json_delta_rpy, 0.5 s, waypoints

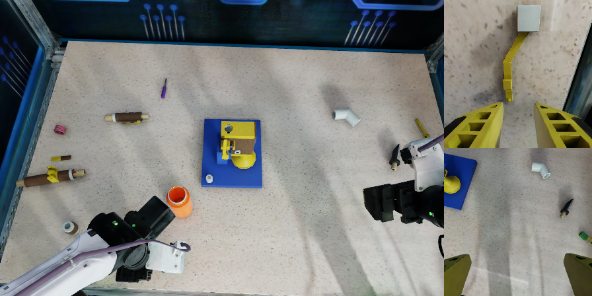R 248 -281 228, 55 15 -82, 26 -97 0, 91. L 125 209 24, -3 2 -100, -100 -2 3, 28. Camera 34 34 826, 43 1 -90, 4 -100 1

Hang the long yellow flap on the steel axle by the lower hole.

{"right": {"position": {"x": -0.1, "y": -0.2, "z": -0.4}, "rotation": {"roll": -0.1, "pitch": -0.3, "yaw": 0.2}}, "left": {"position": {"x": 8.6, "y": -4.7, "z": -11.2}, "rotation": {"roll": -1.1, "pitch": -2.2, "yaw": 0.1}}}
